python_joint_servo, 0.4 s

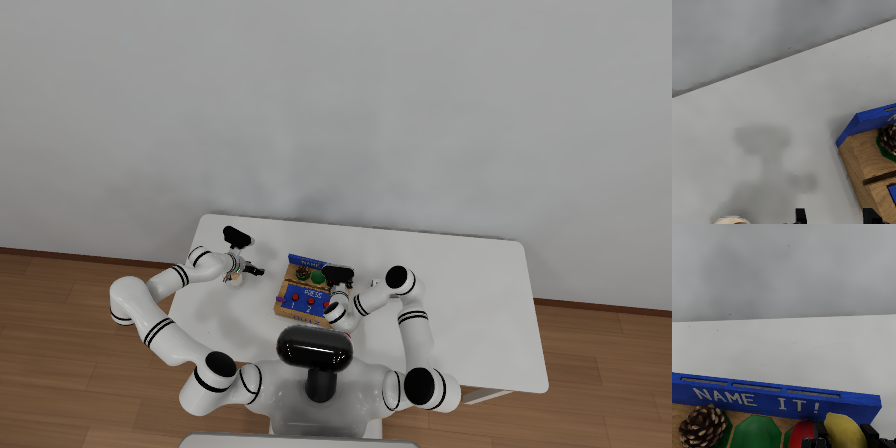R joints 88 102 7 95 36 -77 -47, 408 -37 152, 67 -1 -74, -7 -100 -5, 31. L joints -50 -49 148 95 91 39 -194, 417 266 191, 36 -19 -91, -46 -89 1, 52. Camera -112 -28 1396, 51 1 -86, 4 -100 1
right.servo_j([1.535, 1.784, 0.129, 1.666, 0.622, -1.347, -0.828])
right.gripper.move(0.031)
left.servo_j([-0.872, -0.863, 2.584, 1.651, 1.595, 0.685, -3.377])
left.gripper.move(0.052)

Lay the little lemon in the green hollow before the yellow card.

right.servo_j([1.632, 1.900, 0.186, 1.435, 0.717, -1.252, -0.998])
right.gripper.move(0.021)
